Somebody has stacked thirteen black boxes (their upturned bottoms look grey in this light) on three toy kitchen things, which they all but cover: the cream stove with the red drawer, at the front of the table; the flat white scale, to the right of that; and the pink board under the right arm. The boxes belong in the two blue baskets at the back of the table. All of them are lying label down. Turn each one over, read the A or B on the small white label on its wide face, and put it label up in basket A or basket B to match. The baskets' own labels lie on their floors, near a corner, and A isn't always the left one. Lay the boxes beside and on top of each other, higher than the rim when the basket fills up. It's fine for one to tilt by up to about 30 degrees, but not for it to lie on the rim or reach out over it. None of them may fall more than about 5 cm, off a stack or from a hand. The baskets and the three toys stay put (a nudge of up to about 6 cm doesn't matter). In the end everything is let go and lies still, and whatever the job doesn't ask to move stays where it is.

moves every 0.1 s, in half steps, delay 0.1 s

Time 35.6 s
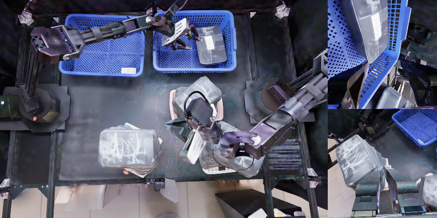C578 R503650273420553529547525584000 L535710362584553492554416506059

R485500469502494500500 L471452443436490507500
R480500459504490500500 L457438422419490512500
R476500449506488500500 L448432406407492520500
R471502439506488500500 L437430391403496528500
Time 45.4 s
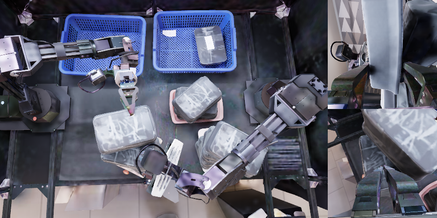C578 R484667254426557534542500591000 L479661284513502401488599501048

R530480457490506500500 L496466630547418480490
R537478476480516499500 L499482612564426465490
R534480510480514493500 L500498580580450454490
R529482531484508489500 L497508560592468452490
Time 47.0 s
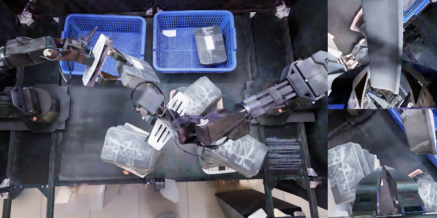C578 R490660283442575531554507584000 L475668317576565499551442564048

R510494502 L489540520582538512490
R512494499496496500500 L491534522564528511490
R510498492 L493528518554526510490
R511496488 L495526516552526510490
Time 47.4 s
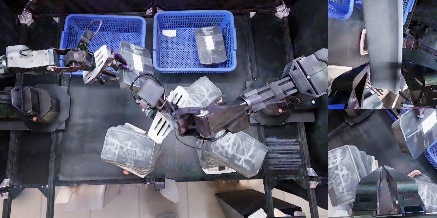C578 R490659286442576530554508584000 L474674320573567513563426522048

R509498484 L497516512534518506490
R511496482500494500500 L498512510520510505490
R511496482500494500500 L498508508512504503490
R511496484 L500506506510504502490
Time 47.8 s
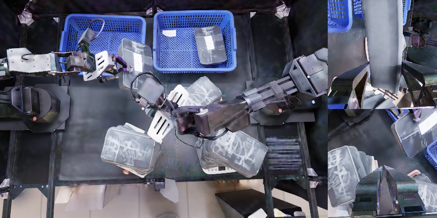C578 R490659287442576530554508584000 L473676321573566518566425506048

R509496482 L500508504508504502490
R505500486 L500508504506504502490
R502502490 L500506504506502502490
R500500496 L502504504
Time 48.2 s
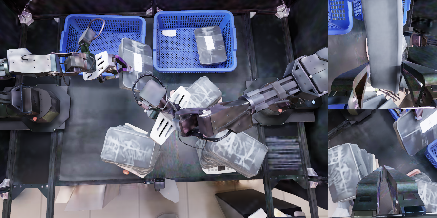C578 R491659285442576528552508585000 L473677321573566518567425503048

R500498500 L500504502
hold
hold
hold
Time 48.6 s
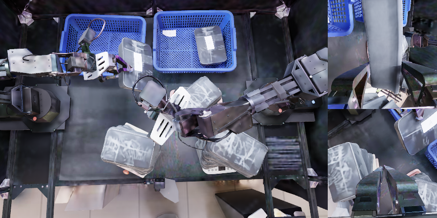C578 R491659285442576528552508585000 L473677321572566519567426502048

hold
R498500490 L513504513498498502490
R497500484500498502500 L527508527496494504490
R493504470502496504500 L554516556492488504490
R490504464502496506500 L573520579488484505490
R486508451502494506500 L590524598486482503490
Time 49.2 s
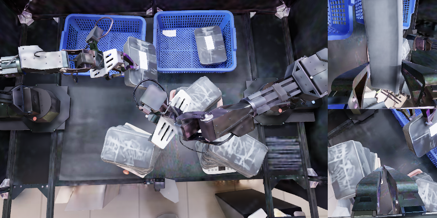C578 R491658282440575527550509586000 L479681326569570519570429507048

R481514443504494508500 L597528608484480503490
R477516429506492510500 L601530611484482503490
R476514421505490512500 L603528613484484501490
R474514415505490512500 L601534607492496504490
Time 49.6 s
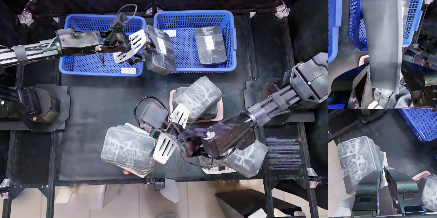C578 R489659271435571526545510589000 L496689343564575519572434521048

R474514417505490512500 L597538606500506506490
R476514415505490514500 L582550586513526513490
R476514415505490514500 L569552569525542515490
R476516413505490514500 L546554540520530511490
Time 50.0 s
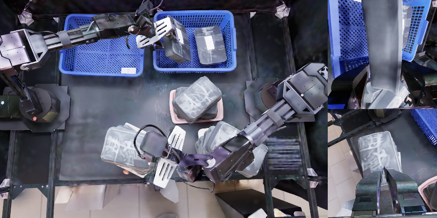C578 R486661257428565523538510592000 L512701359559580515579440511048

R476516415505492514500 L531546521510512500490
R478520419505494514500 L529536513504502496490
R481524423505496512500 L538528508502500494490
R485534439508502508500 L540516506502500494490
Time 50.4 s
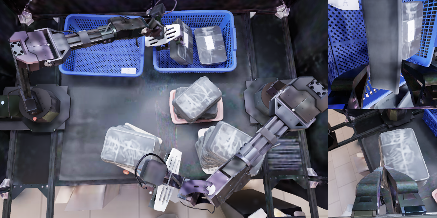C578 R483664242422559521533510594000 L517715363556582514583444500048

R490544454508508504500 L540504502502500494490
R495548480510514498500 L532492503502500492490
R498548494510516496500 L524488503502500494490
R500536504508516496500 L516488503
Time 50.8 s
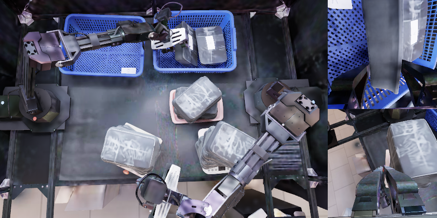C578 R483671235422557527536506593000 L523719363557581514582443499048

R500528506506514498500 L512490501
R500522506506512498500 L508486498500500496514
R502522504504512498500 L504488500500500498512
R500512502502508500500 L504488498500500498510
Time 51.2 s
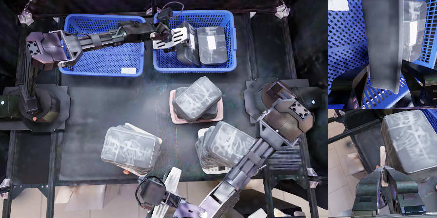C578 R484676236426558535543501590000 L524720364557581515582442500053

R498506500 L504478498
R496502500 L498474500500500500500
R496504500 L494474500500500504500
R496502498 L480468501501498514500
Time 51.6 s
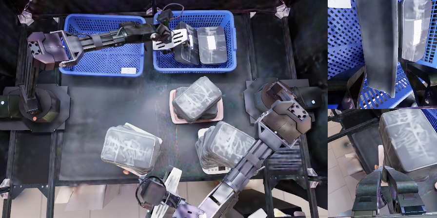C578 R484677237427558537545500589000 L523721363555582514583444500059

L468464503501500524500
R496502498 L462456504503500522500
L460448504503500518500
L470426505504500496500
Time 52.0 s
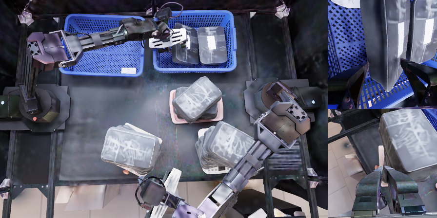C578 R483678237427557537546500589000 L517720363542590513590457500059

L478412507503500478500
L484418505501500472500
L484434509501498476500
L485460511501496486500
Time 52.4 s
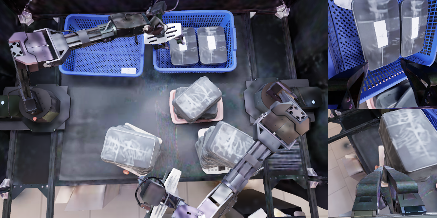C578 R483678237427557537546500589000 L515709362550585513586449499059

L492476508500498492500
L494488506
L494486508
L494486510
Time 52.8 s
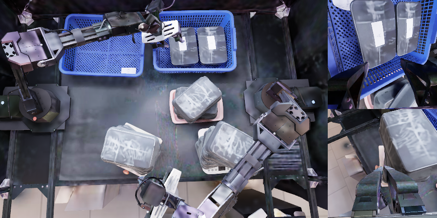C578 R483678236427557537546500589000 L514707362554583513584446499059

L494486510
L494488508
L496494504
L500494502
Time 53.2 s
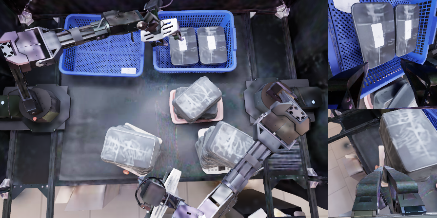C578 R483678236427557537546500589000 L513705363554583514584445499059

hold
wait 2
L495498486486492499500
L489496471472484501500
L478492445446470502500
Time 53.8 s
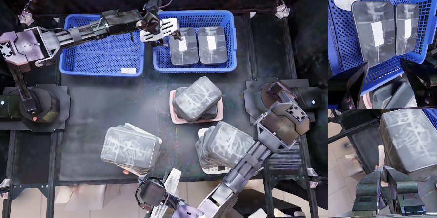C578 R483678236427557537546500589000 L513704362554583512583445504059

L471490425430462505500
L462488406411456512500
L459484394401454518500
L455476384397456525500
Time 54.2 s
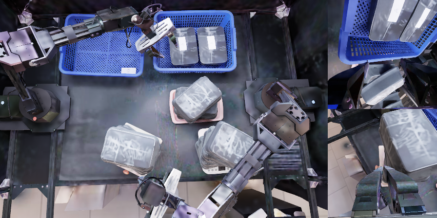C578 R483678236427557537546500589000 L508701348551585486579460546059

L451474380394460531500
L450470376394468539500
L449468378394472545500
L447464380396478553500
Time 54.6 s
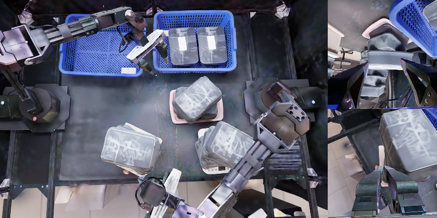C578 R483678236427557537546500589000 L500696329543573447566514573059

L445460381397484559500
L443460381399494568500
L443460381401500572500
L445464379407510576500
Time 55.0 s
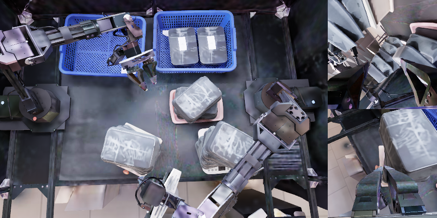C578 R483678236427557537546500589000 L490687309529543415543574552059

L447464378411516576500
L459474388429516561500
L470482399450516548500
L487494423471510529500
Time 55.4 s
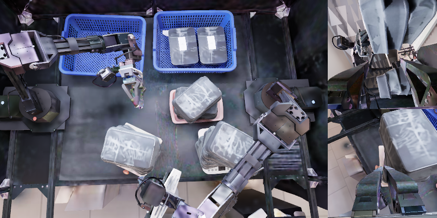C578 R483678236427557537546500589000 L482681290512508401511599510059

L495502442483506517500
L500506466489502512500
L501508482494500510500
L498506492496500510500
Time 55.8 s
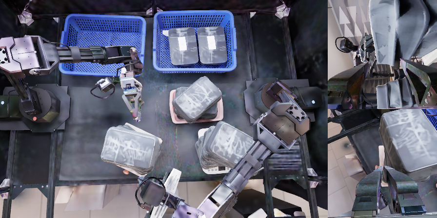C578 R483678236427557537546500589000 L481680282509501400505600502059

L498504492496502510500
L498504494494502508500
L496504494494502508500
L498506494496502506500
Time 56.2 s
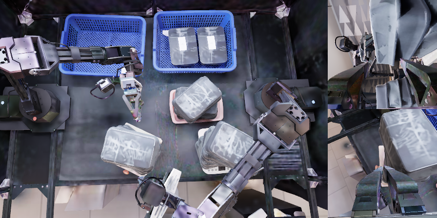C578 R483678236427557537546500589000 L481680281509501400504600501059

L498506496498502506500
L500506498
hold
hold
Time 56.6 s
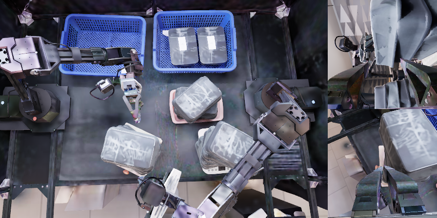C578 R483678236427557537546500589000 L481680281508500400502600500059

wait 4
L501500488
L503500470
R502502510500502500500 L506500466
R503510520500504500500 L508498466
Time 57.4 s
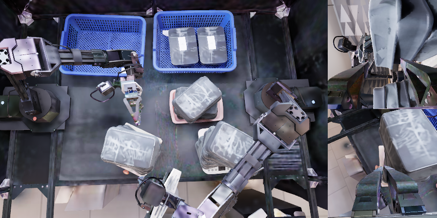C578 R483678236427557537546500589000 L481681278508499400500600499059

R505512530500506500500 L505496480
R504506538 L502496492
R506496540 L502494500
R510490538 L502494500
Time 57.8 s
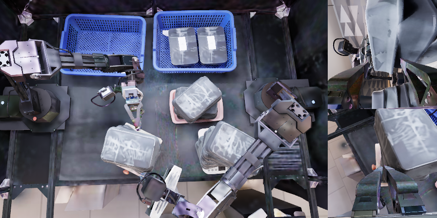C578 R484682240428558539547500588000 L482681274508499400500600499059

R514488537 L502494500
R519490533 L500494500
R518490537 L500494500
R518490539 L500496500
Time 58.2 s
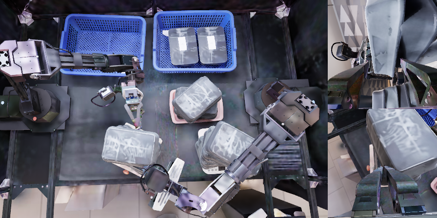C578 R486681244428558539547500588000 L482681274508500400500600500059

R516494543
R514494545
R512496549
R512498551
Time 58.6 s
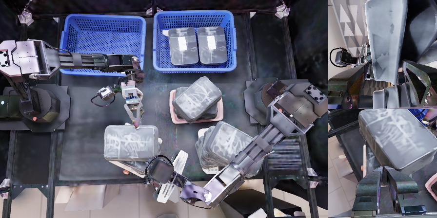C578 R489681250428558538547500588000 L482681274508500400501600500059

R510496546
R508496544
R507498528
R503498518
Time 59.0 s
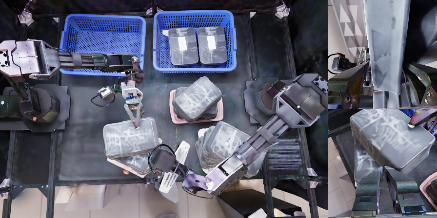C578 R490681256428558538547500588000 L482681274508500400501600500059

R503498512
R502498510
R502498510 L500500502500498500460
R504498508 L500500502500500500460
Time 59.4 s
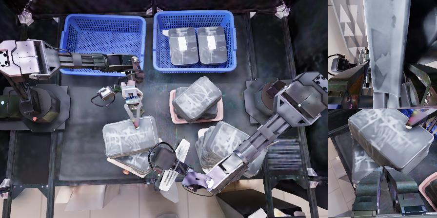C578 R490681257428558539547501588000 L482681274508500400501600500052

R502500508 L500498502500500500460
R502500504 L500500500500500500460
R500498504 L500500500500500500460
R500502504
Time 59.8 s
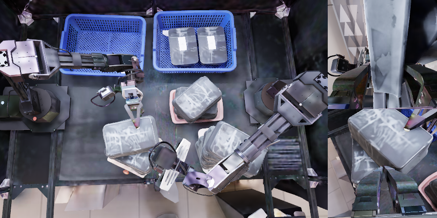C578 R491680257428557538547501588000 L482681274509500400501600500046

R500500504
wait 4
R502498496 L500486510
R502492490 L497472522
R505490478 L492446546502490492490
R508486462 L493430570505480482490
R512484454496500500500 L499432604517450489490
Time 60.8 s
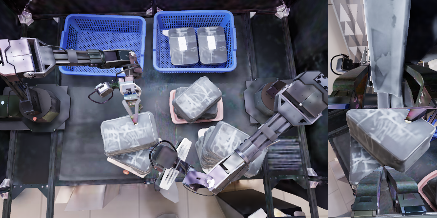C578 R491679258429557541550501587000 L481675279511500401504600501046

R518488445494502500500 L505440622526424499490
R523480469486502501500 L510458625544414492490
R530478493480502501500 L509474615559418483490
R525468525478496503500 L506488588575442471490
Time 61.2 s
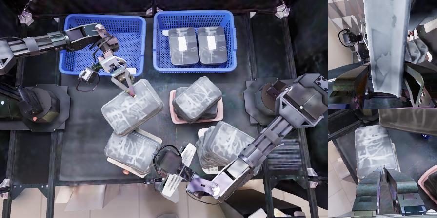C578 R494675255430559540553505585000 L482665299552517417506597524046

R520464547482488501500 L501500568590464464490
R511468561486482501500 L498510550598484464490
R509470560488480503500 L498514540600496468490
R508472554488480505500 L497516530601506472490
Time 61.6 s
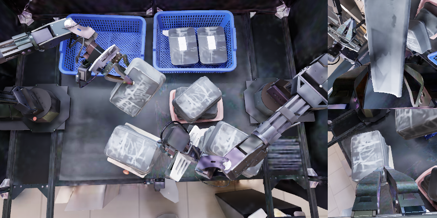C578 R497668265427561530548515587000 L481663310575540447516566573046

R506476550488480505500 L497520522603514477490
R506482542490482508500 L495524520605522481490
R504484538490486508500 L495528520605526487490
R503490528492488506500 L495528520603530491490
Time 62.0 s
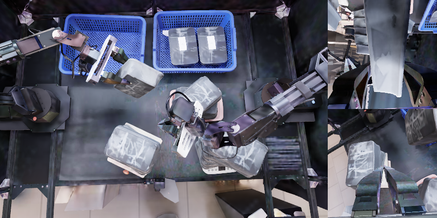C578 R499663277421559519539523589000 L479666313578555471531506595046

R501490522492488506500 L495530520602534493490
R499496516492490504500 L493534522604540499490
R500496510494492504500 L493534522604542501490
R498500504496494504500 L493534524598542504490
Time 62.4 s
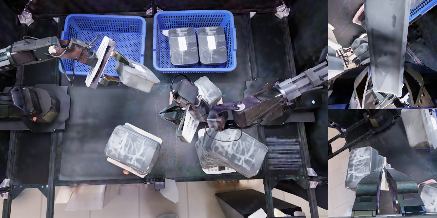C578 R499659283418556513534529589000 L477671316577563491549450572046

R498500500496494504500 L493532524594542506490
R498506492498494500500 L495530522574536509490
R497510488498494498500 L497524518558528509490
R495510486 L499520516548524508490
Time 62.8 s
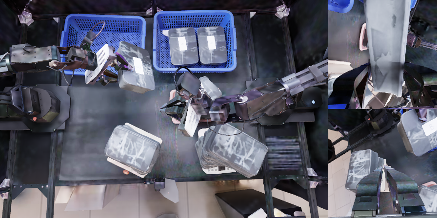C578 R500658286417554511533532589000 L475676319574566507563427527046

R495512484 L501514516546524506490
R495510486 L504512510532518505490
R495510486 L506506506518510503490
R495510488 L508504504510504500490
